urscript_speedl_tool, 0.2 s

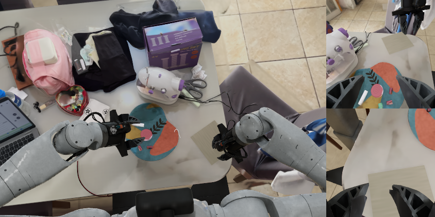R 188 1136 217, -39 90 -18, -42 0 91, 37. L -95 990 261, 65 71 27, 28 11 -95, 50. Camera 1214, -2 95 32, 100 2 0

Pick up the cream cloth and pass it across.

speedl(in_tool([0.020, -0.041, 0.040, 0.15, -0.15, -0.34]), a=5) # right
rq_move(137) # right
speedl(in_tool([0.030, -0.004, -0.020, -0.01, 0.16, 0.01]), a=5) # left
rq_move(93) # left
